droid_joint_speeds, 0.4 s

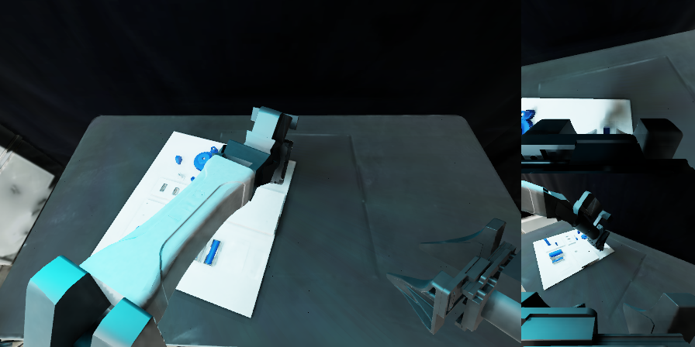R joints -6 61 47 -26 -34 -25, 298 -198 161, 69 49 -53, 58 -81 0, 73. L joints -25 137 115 -29 -6 -7, 533 17 32, 61 -17 -77, -27 -96 -1, 37. Camera 238 19 530, 51 4 -86, 3 -100 -3

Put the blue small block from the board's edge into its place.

[0.00, 0.00, 0.00, 0.00, 0.00, 0.00, 0.01, 0.01, 0.00, 0.00, 0.00, 0.01, 0.00, 1.00]
